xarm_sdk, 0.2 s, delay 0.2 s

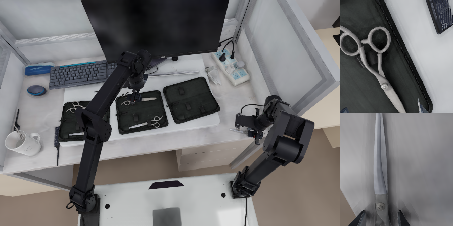R 245 -414 13, 4 15 -99, 95 -31 -1, 31. L 432 80 135, 12 5 -99, 95 -28 10, 64. Camera -82 -22 917, 46 -3 -89, -9 -100 -1
right.set_servo_cartesian([244.7, -413.5, 12.7, -179.4, -8.8, 72.2])
right.set_gripper_position(297)
left.set_servo_cartesian([431.5, 80.2, 134.9, 174.1, -5.0, 74.2])
left.set_gripper_position(617)

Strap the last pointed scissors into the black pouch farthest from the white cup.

right.set_servo_cartesian([243.5, -414.0, 9.4, -179.2, -8.1, 71.5])
right.set_gripper_position(0)
left.set_servo_cartesian([431.0, 59.8, 138.1, 173.6, -11.6, 55.9])
left.set_gripper_position(848)
